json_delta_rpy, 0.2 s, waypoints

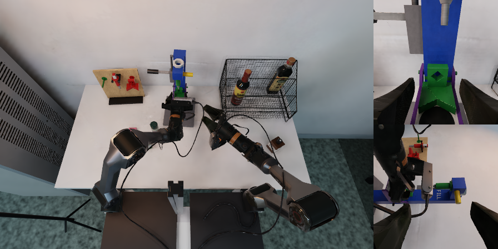R 281 -88 290, 71 70 -1, 0 2 100, 80. L 454 23 173, 99 -7 -14, -7 -100 0, 58. Camera -110 0 965, 46 -2 -89, 0 -100 2

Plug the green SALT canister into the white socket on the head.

{"right": {"position": {"x": 0.1, "y": -0.1, "z": 0.0}, "rotation": {"roll": 0.0, "pitch": -0.1, "yaw": -0.1}}, "left": {"position": {"x": -21.2, "y": 5.9, "z": 5.7}, "rotation": {"roll": 2.4, "pitch": 3.0, "yaw": -3.2}, "grip": 0.59}}
